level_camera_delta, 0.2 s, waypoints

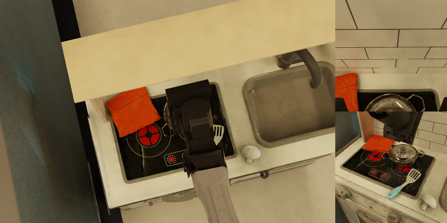R 44 1363 262, -18 64 75, 97 0 23, 39. Camera 1438, 0 98 18, 100 0 0

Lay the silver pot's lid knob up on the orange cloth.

R500514492496500499501
